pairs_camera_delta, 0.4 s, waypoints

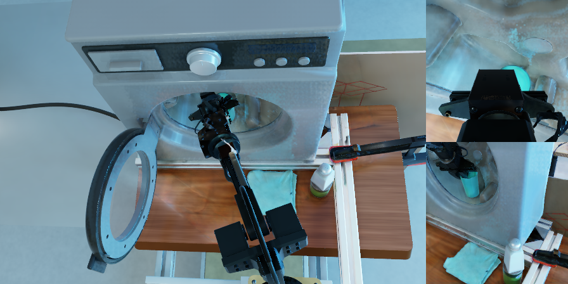R -1 -74 890, -4 -26 97, 94 -33 -5, 10. Camera 952, -14 -39 -91

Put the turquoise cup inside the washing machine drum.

position x=+3 y=-2 z=+1 rotation rx=+0.8 ry=-0.3 rz=-0.1 grip=-7
